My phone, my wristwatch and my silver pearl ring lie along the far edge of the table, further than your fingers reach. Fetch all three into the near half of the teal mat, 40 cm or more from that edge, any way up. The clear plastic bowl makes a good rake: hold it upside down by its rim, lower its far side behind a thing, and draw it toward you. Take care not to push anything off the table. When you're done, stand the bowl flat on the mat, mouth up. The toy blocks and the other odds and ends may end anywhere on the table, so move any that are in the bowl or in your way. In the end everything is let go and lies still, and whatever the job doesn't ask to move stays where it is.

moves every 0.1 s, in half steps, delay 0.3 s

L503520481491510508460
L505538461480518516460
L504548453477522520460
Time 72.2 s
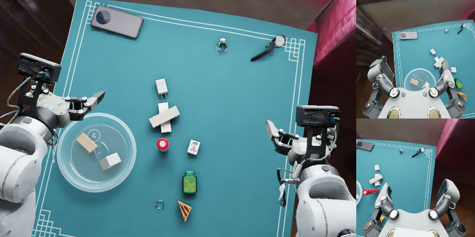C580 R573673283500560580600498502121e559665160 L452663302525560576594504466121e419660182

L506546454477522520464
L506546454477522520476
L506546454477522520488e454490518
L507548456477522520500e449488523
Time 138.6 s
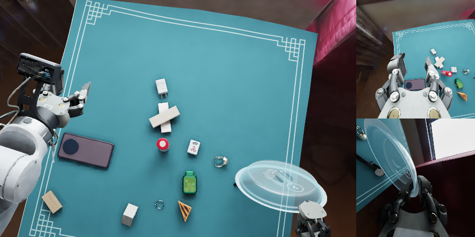C580 R579685238486519597528407522009e600618124 L452663302525560576594504466047e393652189

R496454547487516531491
R496456549485516531491
R495456552485516529491
R493454556487516529491
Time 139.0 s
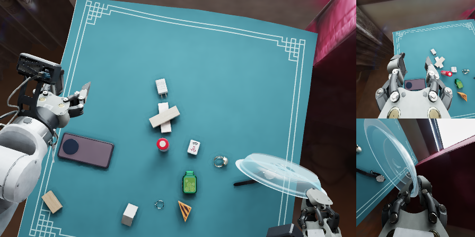C580 R581680246493530595550419530009e602615125 L452663302525560576594504466047e393652189

R492458558489516528491
R492458560489516528491
R490464561487514531491
R489468563489514530491
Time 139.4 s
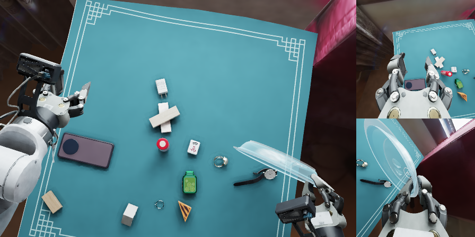C580 R581677253497542590569435533009e603616127 L452663302525560576594504466047e393652189

R489474563489516528491
R489482563486518527491
R487488563487516529491
R487492563487516529491e485566566
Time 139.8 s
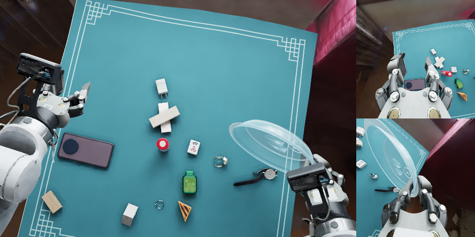C580 R581675264497555584586459530009e606622137 L452663302525560576594504466047e393652189

R488504559487518529491e474570561
R485508555487520533491
R486518549485520533491
R486522545485518531491
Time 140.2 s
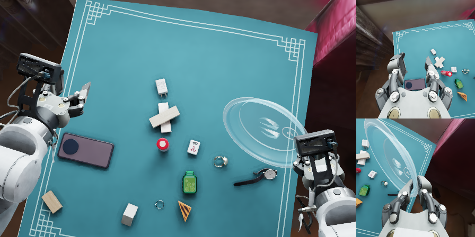C580 R579678273495565575596482523009e606632150 L452663302525560576594504466047e393652189

R486528539485518531491
R488530537485520531491
R489536532483520531491
R489536528483518531491
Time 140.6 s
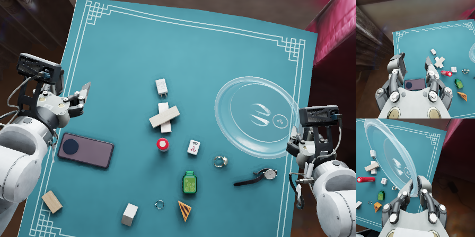C580 R576685280488573567599506511009e600643160 L452663302525560576594504466047e393652189

R490538524483518531491
R492540524483520531491
R494542521481520532491
R493540519481520532491
